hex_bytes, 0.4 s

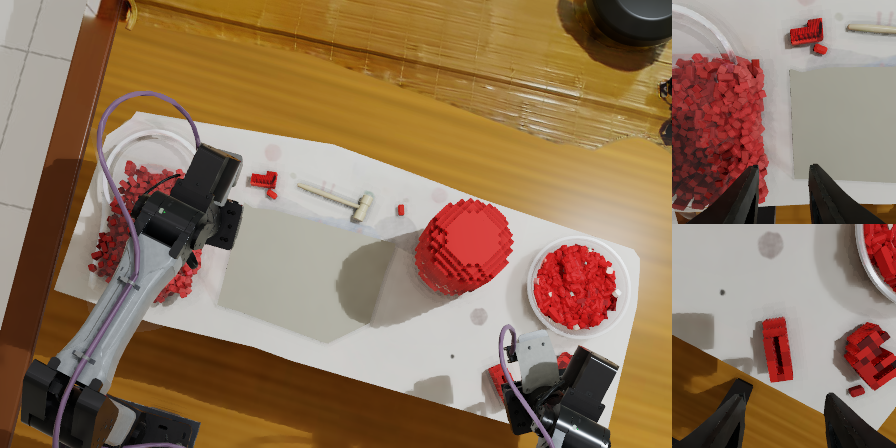R 285 1337 -24, -6 97 25, 97 0 24, 43. L -175 1294 225, 6 98 21, 96 0 -28, 27. Camera 1479, 0 99 16, 100 0 0

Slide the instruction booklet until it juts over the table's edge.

87B8476D87A486D8DD83488994F9D980071A7F8B57
